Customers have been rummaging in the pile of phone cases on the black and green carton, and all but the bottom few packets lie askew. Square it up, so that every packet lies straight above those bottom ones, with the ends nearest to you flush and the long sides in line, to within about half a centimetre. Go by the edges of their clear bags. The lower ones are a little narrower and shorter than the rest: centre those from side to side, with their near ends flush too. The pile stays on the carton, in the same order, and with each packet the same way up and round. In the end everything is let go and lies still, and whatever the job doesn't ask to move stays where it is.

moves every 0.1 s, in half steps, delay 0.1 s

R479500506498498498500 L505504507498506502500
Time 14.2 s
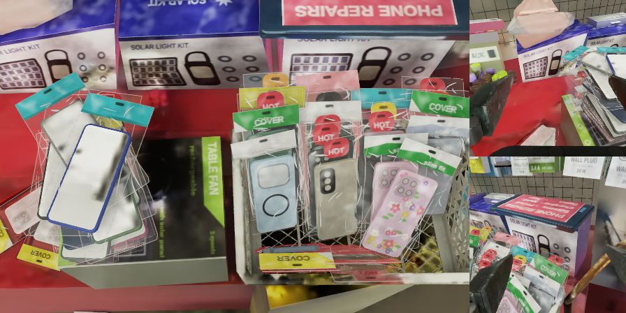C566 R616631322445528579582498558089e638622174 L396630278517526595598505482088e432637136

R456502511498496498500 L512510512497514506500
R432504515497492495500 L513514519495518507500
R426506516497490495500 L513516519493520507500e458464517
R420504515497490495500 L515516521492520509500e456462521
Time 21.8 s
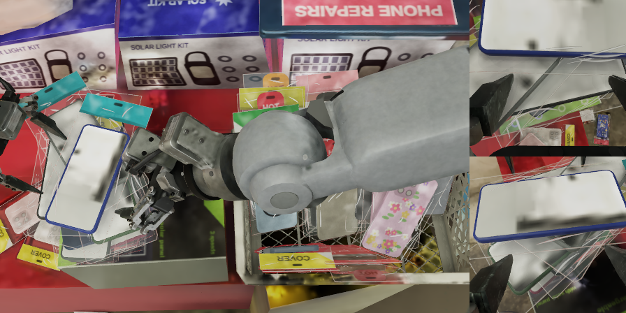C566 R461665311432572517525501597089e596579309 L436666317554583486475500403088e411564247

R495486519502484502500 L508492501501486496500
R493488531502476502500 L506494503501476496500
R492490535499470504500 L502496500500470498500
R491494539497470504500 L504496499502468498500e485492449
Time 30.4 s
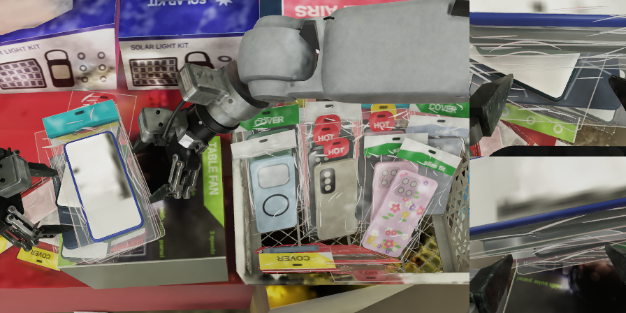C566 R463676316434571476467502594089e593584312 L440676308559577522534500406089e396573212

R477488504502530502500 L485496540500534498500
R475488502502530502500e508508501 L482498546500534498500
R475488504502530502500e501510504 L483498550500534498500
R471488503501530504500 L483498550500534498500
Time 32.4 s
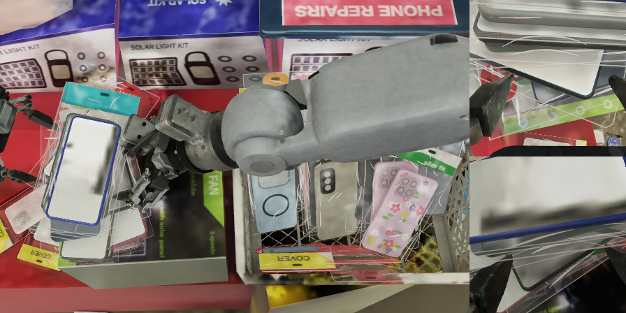C566 R455677320429570510514501599089e591585314 L432679326566574490484501401089e400586253

R501514508 L501506494e493506493
R503514507 L503506494
R505512507 L503506494
R505512507 L501506494
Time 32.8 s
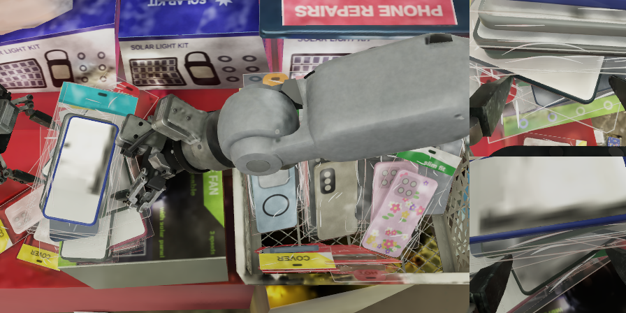C566 R454677320429570510514501599089e590585314 L432679326566574491485501401089e399587252

R505512507 L501506494
R505512507 L503506494
R505512507 L503506494
R505512507 L501506494
R505512507 L501506494
R505512507 L503506494
R505512507 L503506494
R505512507 L501506494
R505512507 L501506494
R507502507 L495498495
R509492506 L489490496
R515490505 L480488499499500506500
R519494505 L476490500501500508500
R515498505 L482492501501500506500
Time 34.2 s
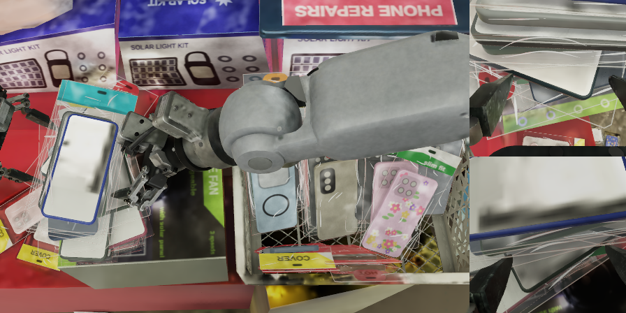C566 R455676321430570510515501599089e591585313 L431677326566575490484501401089e399586252

R514500502 L482498501501498508500
R514500502 L482500501500498510500
R516500503 L484498501500500510500
R511500504 L487498502501500508500
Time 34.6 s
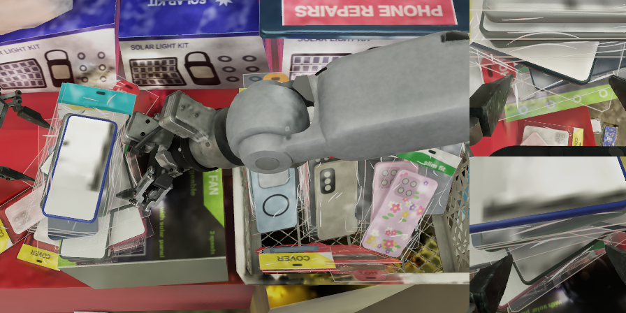C566 R457675320430570510515501599089e593584312 L428676326561578491484501401089e400584251

R511502504 L487500502501500508500
R511502504 L486502500500500510500
R511500504 L488500500500498510500
R507500505 L492498501
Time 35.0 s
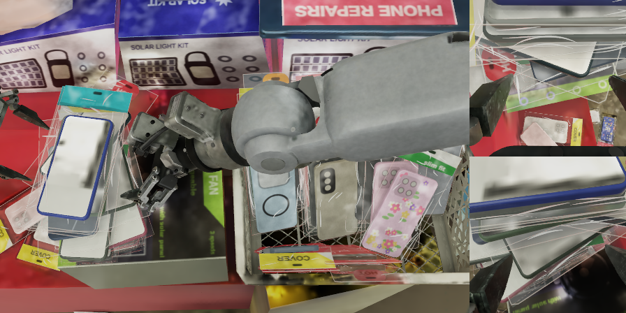C566 R459675320430571510515501599089e595584312 L426676327557582491484501401089e400582251

R503500505 L494500499
R503500505 L496502497
R503500507 L496502499
R503500507 L496500499
R503500505 L496500499
hold
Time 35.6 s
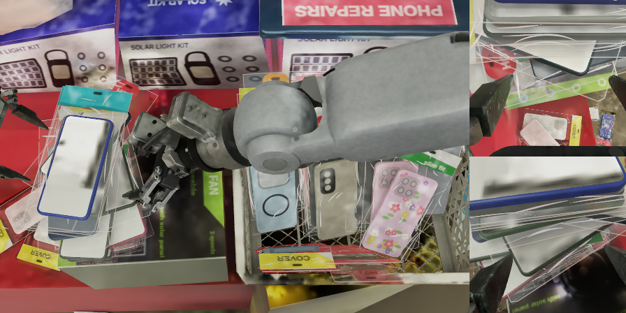C566 R459675320430571510515501599089e595584312 L425676327555583492485500401089e401581250

hold
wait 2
R492500497500490500500 L498502486502492511500
R487500494500480500500 L497502469503484519500
R485500505500482500500 L516498466502484521500
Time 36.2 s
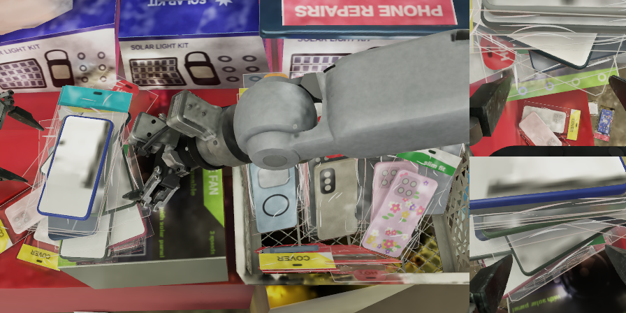C566 R459675320430571508511501599089e595584312 L424676326552585494488500401089e401580248

R486504512498486500500 L529502475500486522500
R486504508498494500500 L535500484500494514500
R489504504 L534500490499500506500
R492504497 L519502493e515482505
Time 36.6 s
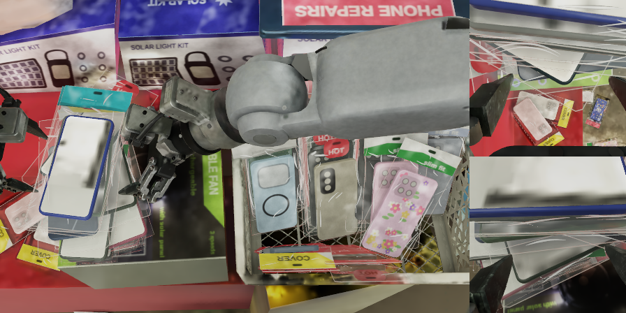C566 R456675321429571500501501600089e593584313 L428676322540592500498501400089e403571240

R490502498 L519502497e513484506
R490502498 L519502497
R490502498 L517502497
R492500499e490492498 L515500496
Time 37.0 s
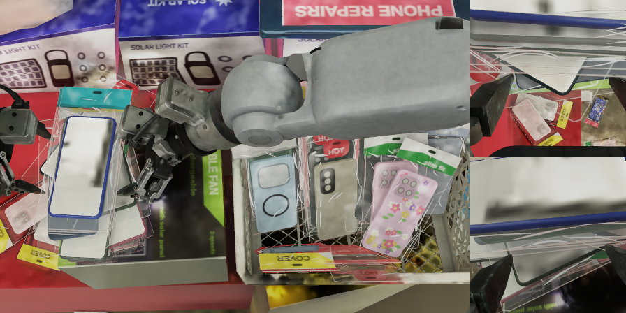C566 R455675321430571500501501600089e591584313 L430677322538592500499500400089e404568240

R492498499e492492499 L514500498
R492488499 L514494498
R492482499 L514488498
R492478499 L514484498
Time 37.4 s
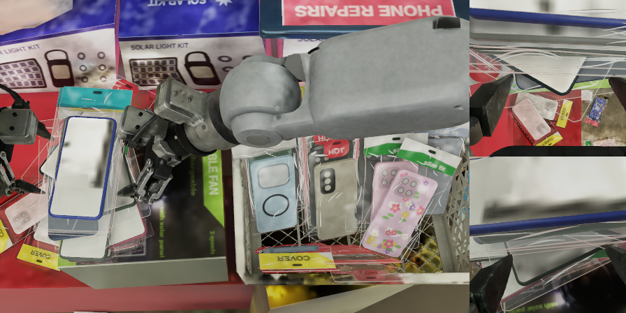C566 R455676321430572500502501600089e590583313 L430676322538593500499500400089e405568240

R492476499 L514482500
R490480498 L514486500
R490484500 L514492500
R492488499 L514496500
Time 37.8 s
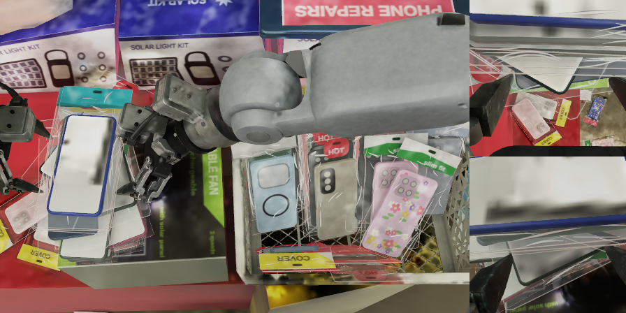C566 R455674321430572500502501600089e591582312 L430674321538593500499500400089e405567239

R492488499 L514496500
R492488499 L514496500
R490490498 L514496500
R492490499 L514496500
R492490499 L514496500
R492490499 L514496500
R492490499 L514496500
R492490499 L514496500
R492490499 L514496500
R492490499 L514496500
R492490499 L514496500
R492484499 L514492500
R492476501 L512486500
R489478502501508504500 L512488510500510498500
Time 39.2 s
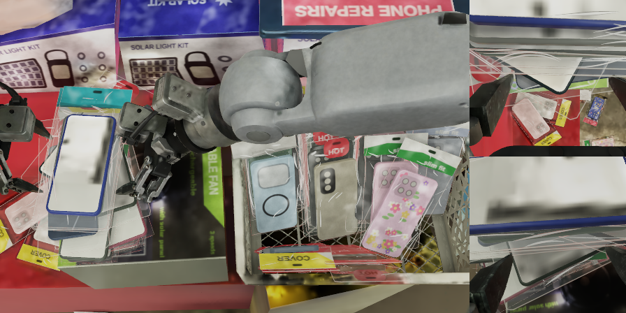C566 R455673321431572500502502600089e591582312 L430674321538593499499500400089e405567240

R486484508501516504500 L511492520500518498500
R486488508502522502500 L509498530500526498500
R484488511502528502500e480486499 L508500538501532496500
R481486513504532503500e474488499 L507500540498534498500
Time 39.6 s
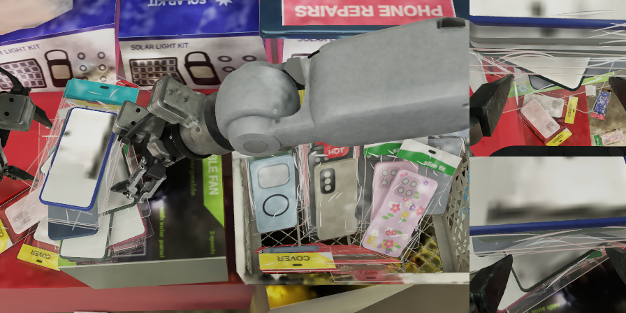C566 R455672322431572509515502599089e590581312 L429672326537593495485501401089e407568246

R479486515503532505500 L507500542498532498500e530520572
R477486514503530505500 L509500542498532498500e531524568
R479488515503528505500 L508502538498530498500
R482488511503518505500 L510504526500520498500
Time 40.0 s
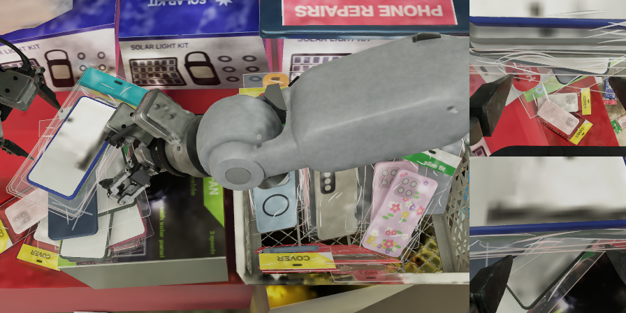C566 R453672324435572525537501593089e584580312 L429672334535593485462500407089e412573259

R484492509502514502500 L511506520500514498500
R484496509502516502500 L511508518500516498500
R486496508501510504500e488522512 L512508514500512498500
R489500506e500530514 L511510506
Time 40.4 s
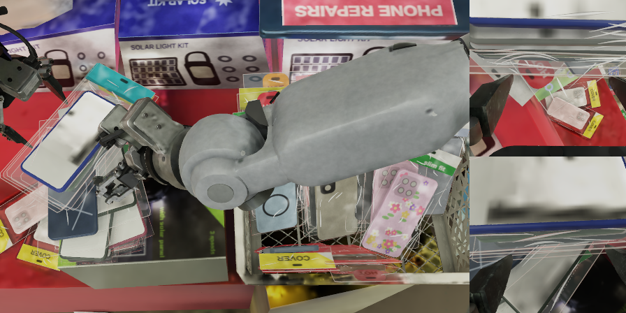C566 R451672325439572533547500588089e579580313 L429673338533593482452500412089e415576265

R491504505 L512512502e505504509
R493506505 L512512502
R493504505 L512512500
R493504505 L512514500
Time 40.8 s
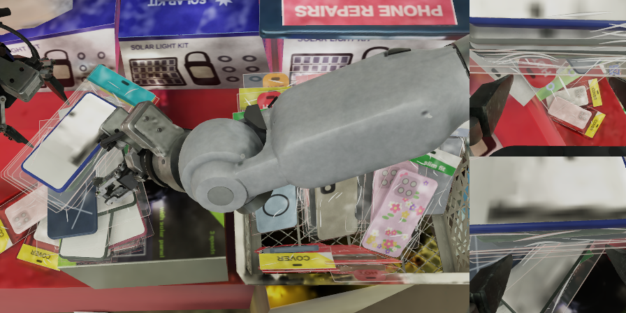C566 R451674326438572533548501588089e579584314 L429674338533593481451500413089e415577266

R491506503e498524510 L513516498
R494506501e500528510 L513512498
R494504501 L515508496e494512501
R496502501 L515506496e494510501
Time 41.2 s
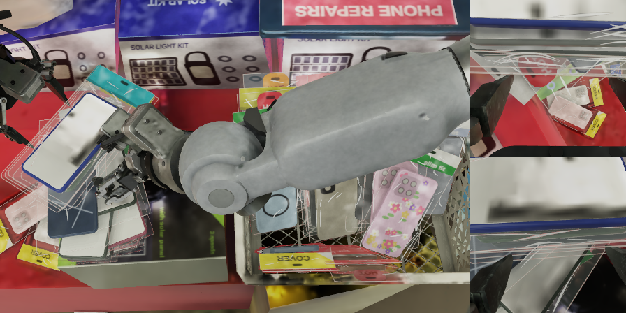C566 R451675326438571533548501588089e580586315 L428676339532593482451500413089e415578267

R496502501 L515506496
R496502501 L515506496
R496502501 L515506496
R496500501 L515504496
R496500501 L515504496
R496502501 L515506496
R496502501 L515506496
R496500501 L515504496
R496500501 L515504496
R496500501 L515504496
R496500501 L515504496
R507500495 L506504503
R516500489 L495502507
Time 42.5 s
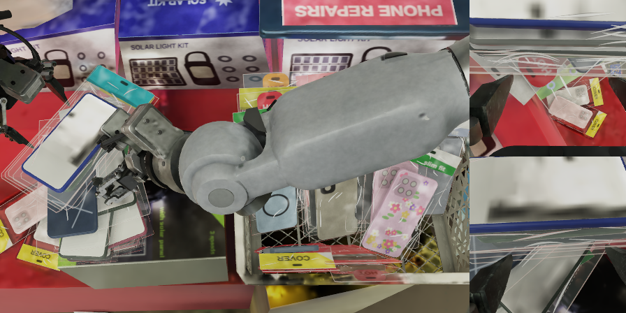C566 R451675326438571533548501588089e580587316 L428676339533593482451500413089e415579267

R516500491 L495504507
R513506494 L483508507
R513512498 L484512507
R515516496 L484514507
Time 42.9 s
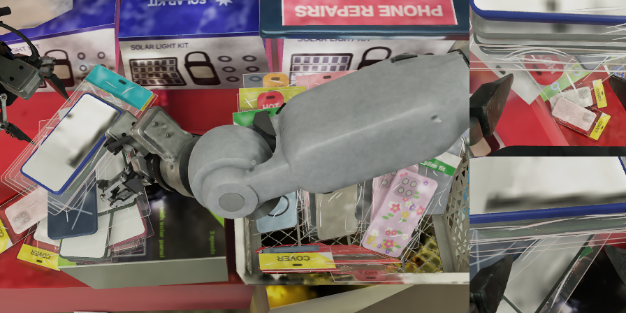C566 R453675325437570533548501588089e582587315 L428676340535592482450501413089e417579269

R513514496e509520506 L485512505
R508514499e507522507 L489512504
R504516499 L493514503
R504518501 L497514504
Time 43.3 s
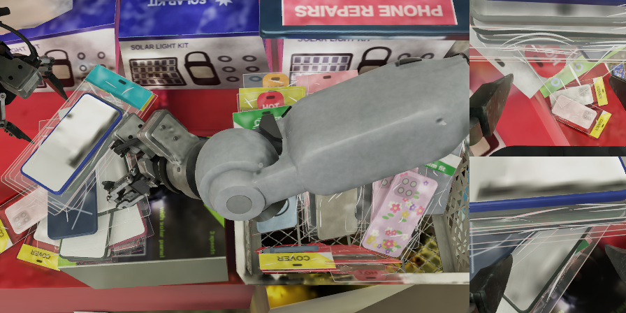C566 R454676325437570534548501588089e584589316 L427678342534592481450501413089e419580272

R504516503 L499512504
R502512502 L498508502
R502508500 L496504499e492508499
R502506498 L496502499
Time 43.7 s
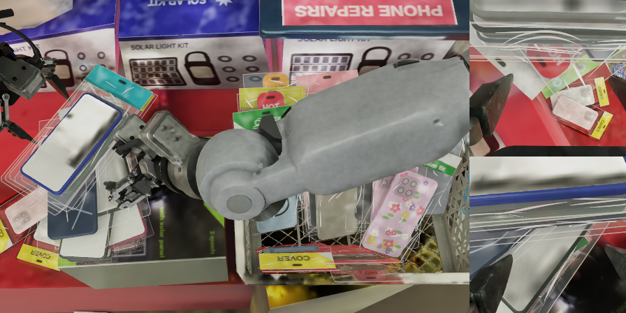C566 R455678325437570534548501588089e584590316 L427680342534592481450501413089e419581273

R502506498
R502506498 L496504499
R502506498 L496502499
R500504498
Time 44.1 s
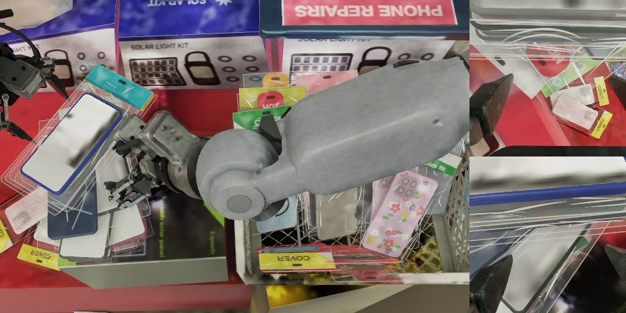C566 R455678325437570533548501588089e584590316 L427680342534592481450501413089e419581272

hold
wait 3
R486502508 L512502492
R473502516 L525502484
R477498514 L527498484
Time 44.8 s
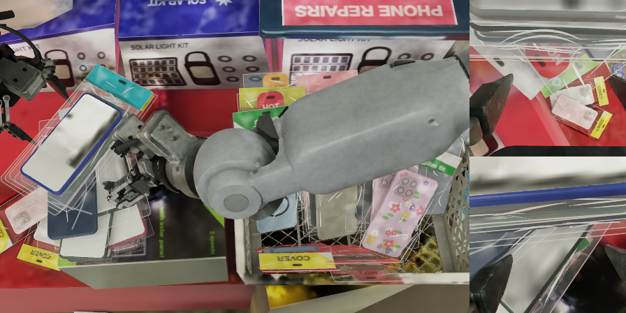C566 R453679326437571533548501588089e583591317 L428680342534592481451500413089e418581272

R484492507 L520494487e488498488
R491480505 L512484492e484504487
R493468505 L515474495
R493464503504494503500e516502499 L510478488499494496500
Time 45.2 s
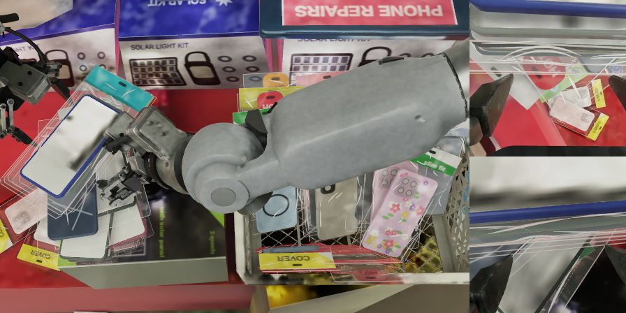C566 R451679326438572532548502588089e581591317 L429678340533593481451500413089e416579268

R492470499504486503500e522506500 L506486477499484496500
R490480488502476502500 L501496458500476498500
R492486486502470502500 L501498447500470498500
R494488487502468502500 L504496442501468496500e461472420
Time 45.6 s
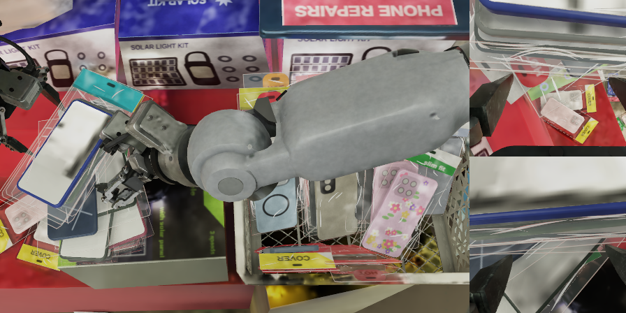C566 R450676323434572524535501594089e584591317 L428676335535593487464500407089e412575261

R498492489500468502500 L500500439498468498500e463476419
R496494489500468500500 L500498439498468498500
R495494491502468500500e499476492 L500498439500466498500
R494492489502468502500e492472490 L500500439500466498500
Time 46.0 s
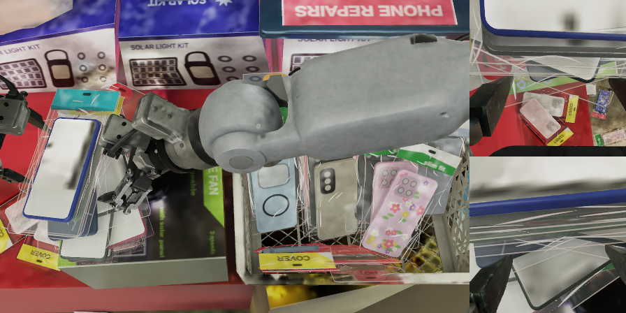C566 R449675318430571506510502600089e588591316 L426676324538592496489500401089e405570244

R493492491502468500500 L502500440500468498500
R493498495502474500500 L504502452500476498500
R490500498502480500500 L505504460500480498500
R494510501500490500500 L506514479498490500500
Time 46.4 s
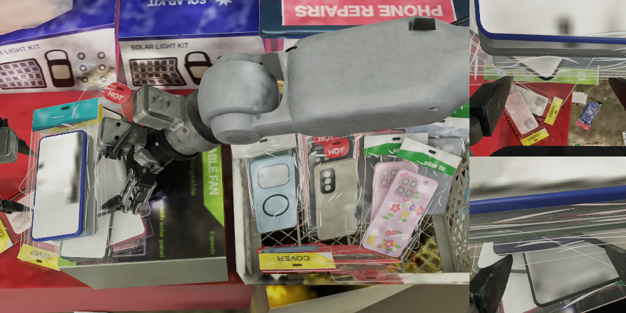C566 R448675315430571490488501599089e586588315 L425676314539592505511501401089e401568230

R495520503 L508524491
R510522504 L495520495
R520520501 L483512493
R522518502 L483508493
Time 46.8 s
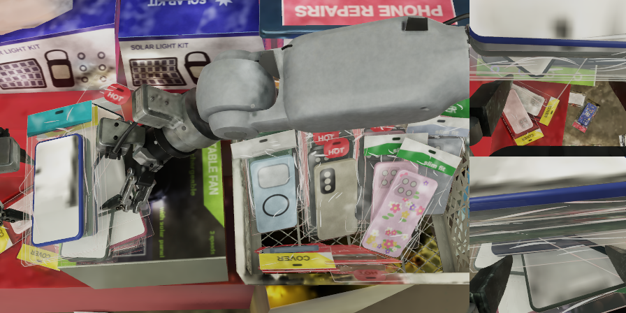C566 R447676315430570489485500599089e585589316 L425679312538592506514501401089e400568228

R522522502 L483512495500500490500
R522524502 L485514495501500482500
R524524502 L483516495501498482500
R522524502 L489510496500498486500
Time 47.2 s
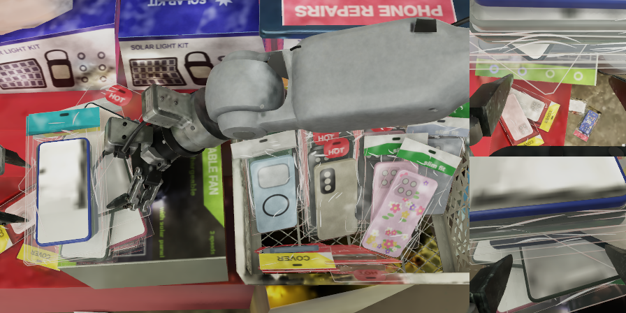C566 R449677316429570489485500599089e587589316 L422680312545589507513501401089e398572227

R516528499 L493506503503498484500
R514530500 L499508506503500480500
R512534500 L499512504504500478500
R512532500 L499510504503498484500
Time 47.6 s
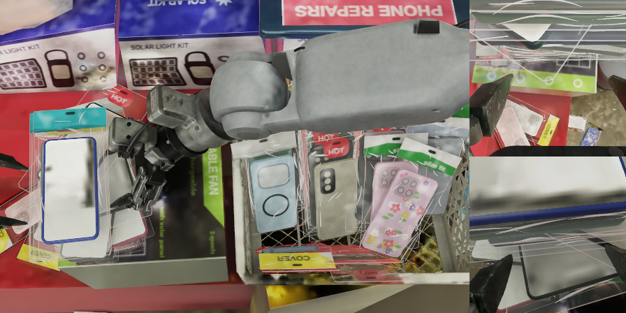C566 R450678316428569489484500599089e588590316 L421682312557582508513500401089e394579227

R514530500 L498504502501498494500
R514528500
R514528500
R514528500
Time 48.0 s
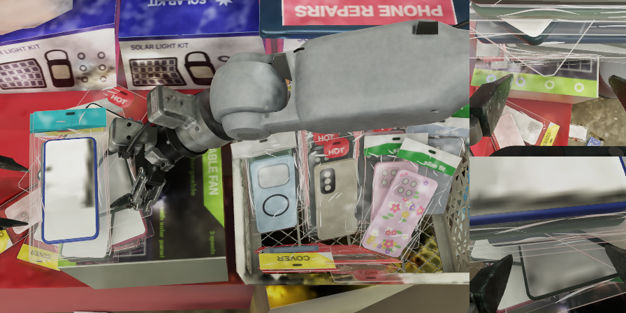C566 R450678316428569489484500599089e588590316 L421683312561579509514500401089e392582227

R514528498
R514528498
R514528500
R514528500
R514528498
R514528498
R514528498
R514528498
R514528498
R508512499 L508500501
R502496500 L516502503
R513484494501502494500 L520502503
R522478490500504498500 L520500501
R529484495500500498500 L518500501500498500500
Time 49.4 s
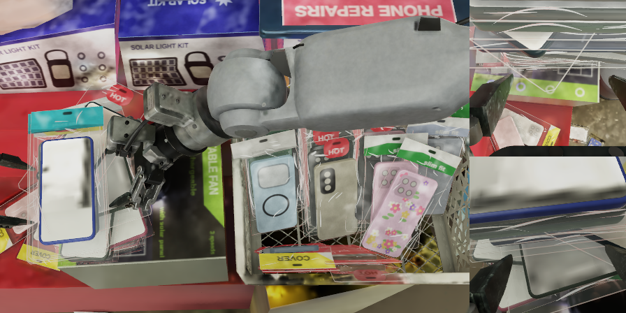C566 R451677316430570489485501599089e588589315 L423683312561579509514500401089e393581227

R530490505500494500500 L518500501500494500500
R528494515500492500500 L522500500500490500500
R527498521500490500500e514490492 L527500497500488500500
R523496520502490500500e509490493 L529500495500488498500
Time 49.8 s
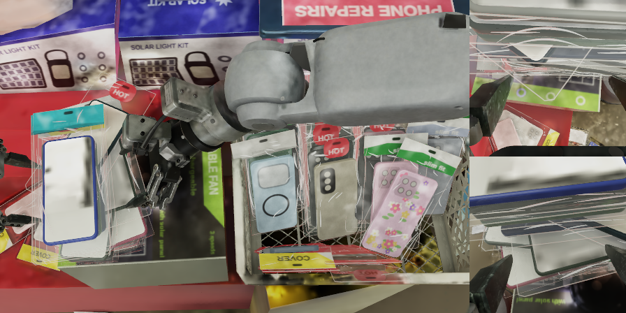C566 R456675315431571486482502598089e593587314 L427683313560579512518501402089e393580225

R524498525502490500500 L531502495500490498500
R519496520502492500500 L525502496498492498500
R515496519502494500500 L521500496498492500500
R507496509 L497498493499494506500
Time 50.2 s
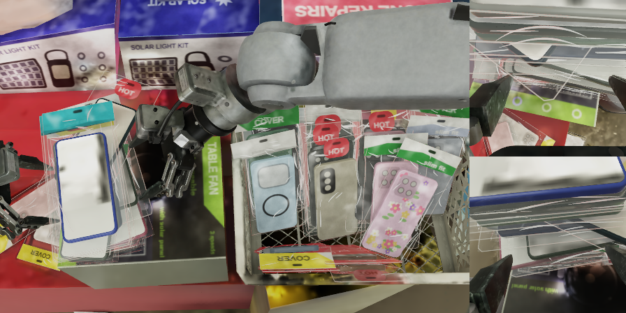C566 R461675318432571480473501596089e595586313 L432683313559579516526500403089e393579221

R501498508 L481494491498498510500
L481496495497500508500
L491490494497500508500
R498500502 L491486494496500510500
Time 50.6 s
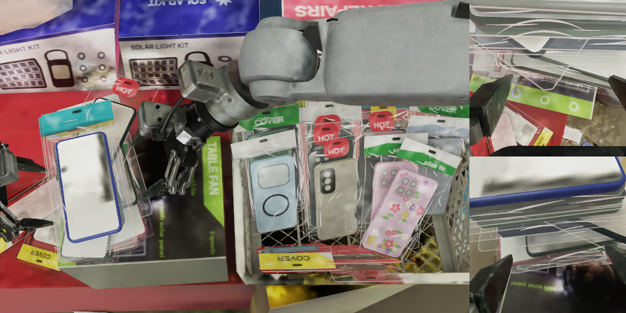C566 R462675319432571480472501596089e595586313 L430682311555582516527500404089e394577220

L495484495498502510500
L497488495499500508500
R498500500 L497490493497500506500
L497492495497500506500
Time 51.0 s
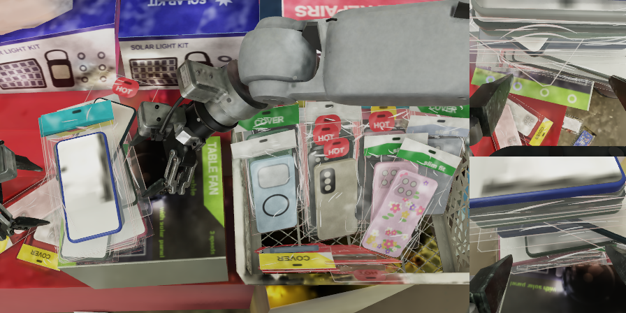C566 R461675319432571480472501596089e595586313 L429679310550585514527501404089e396573219

R496502499 L498492498499500508500
R496502499 L502490498499500508500
R496502499 L502494500
hold
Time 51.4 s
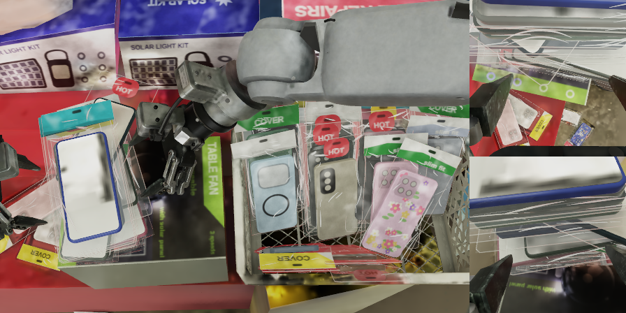C566 R461676319432571480472501596089e594586313 L429677310546588513526501404089e397571219

hold
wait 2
R481498491 L516500503
R466498486 L533500506498500498500
R470496485 L536498504
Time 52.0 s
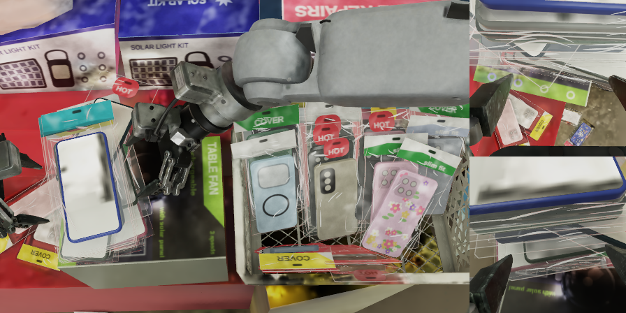C566 R460675319432570480473500596089e593586313 L430677311546588514527501404089e398570219

R483496493 L524498504
R489492496 L518496503
R489490496 L516494503
R489478494 L518482501
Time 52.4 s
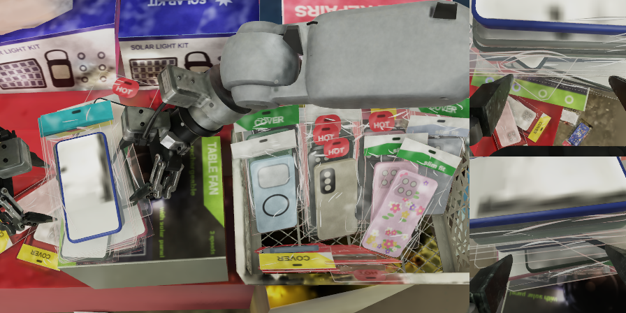C566 R457676318433571480473501596089e590586314 L433677311545588512527500404089e399569221

R489468494 L518472501
R490470498500508502500 L518474513503510496500
R491476505499516504500 L516482525503518494500e500506533
R492480511501522504500 L516490537501526494500e504510560
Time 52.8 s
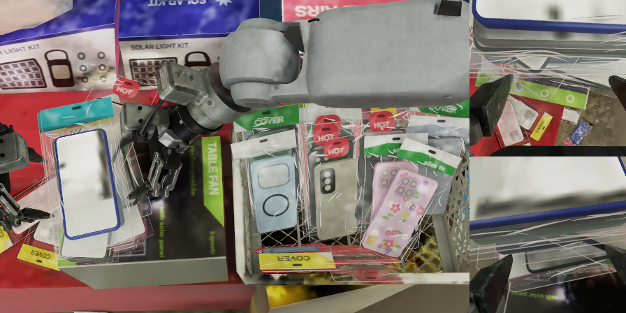C566 R457674318433572482476502597089e590585313 L432674312545589512525500403089e399568221

R491480517501528504500 L516494547501532496500
R491480519503530505500 L517494552501534496500
R489478518503530505500 L517496552501534496500
R488478520503530505500 L517496552499534496500
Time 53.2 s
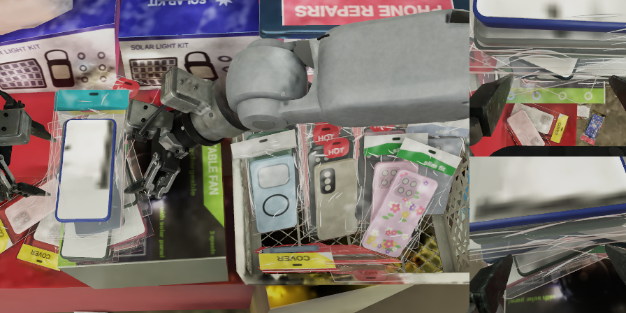C566 R458674322431573497499502600089e593585313 L432673321547588501502500400089e402571238

R488478522503530505500e493480493 L517496552499532496500
R487478526503530505500e485478493 L519496554501532496500
R485478528505530505500 L519498554501532496500
R486482524505526505500 L518500546501528496500
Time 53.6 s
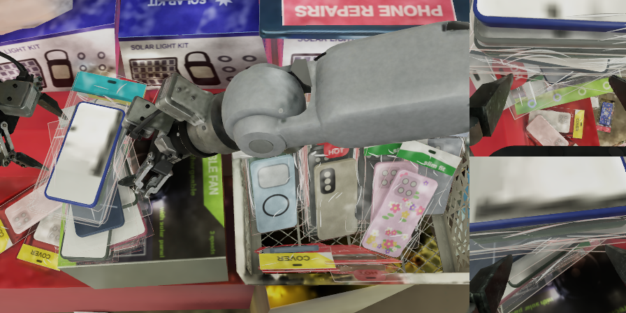C566 R458674325433573511518502598089e593583312 L433673330546588491481499402089e407574253

R484484520503520507500 L516504535501520496500
R483492513503510507500 L513512519501510496500
R486502508503502505500 L515520509
R498502502 L503518507
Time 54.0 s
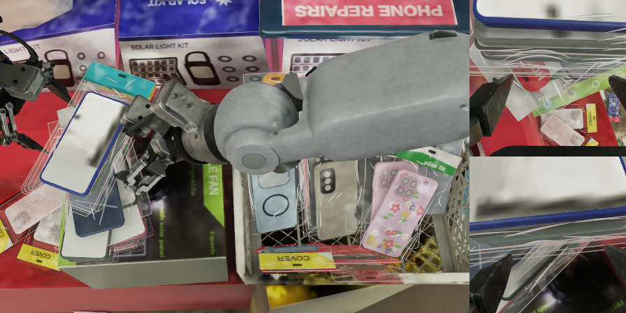C566 R457675328434572522532501595089e590584313 L433675336545588484467500405089e411580263

R511502498 L492512509
R521508494 L486512512
R528516493 L478514512
R515520496 L488516508
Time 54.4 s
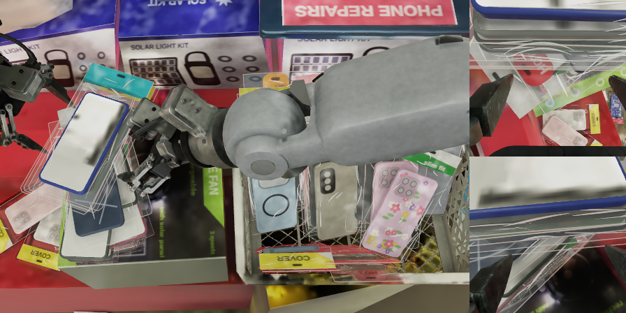C566 R459676328433571522532501595089e592585313 L432678338546587484467500406089e411583265

R502520502 L501518504e508502510
R487514506 L515512496e508494503
R478506508 L522506490
R483502505 L518498491
